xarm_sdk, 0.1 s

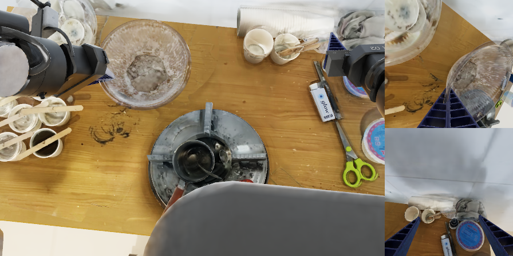R 432 -213 210, 78 13 -61, 15 -99 -2, 103. L 369 203 82, 29 -41 -87, 37 -78 50, 2. Camera 137 31 868, 19 2 -98, 9 -100 0
right.set_servo_cartesian([432.3, -212.6, 210.3, -177.8, -52.6, 6.9])
right.set_gripper_position(850)
left.set_servo_cartesian([368.6, 203.5, 81.6, 150.2, -4.0, 27.7])
left.set_gripper_position(20)

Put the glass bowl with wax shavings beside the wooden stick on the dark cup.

left.set_servo_cartesian([339.9, 219.9, 85.4, 150.3, -4.1, 27.8])
left.set_gripper_position(0)
